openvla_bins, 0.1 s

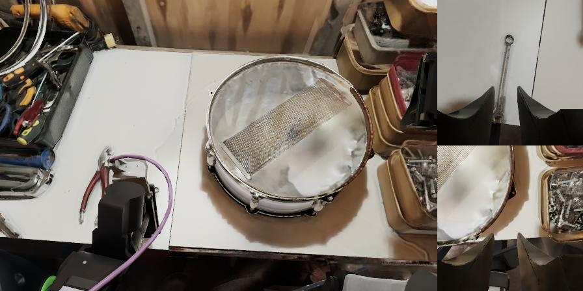R 316 -40 459, 6 -2 100, 99 11 -6, 26. L -159 141 625, -4 -30 95, 100 -7 2, 26. Camera 703, 0 -43 -90

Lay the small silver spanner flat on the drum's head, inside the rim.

128 128 128 128 129 128 77 127 130 130 127 128 130 77
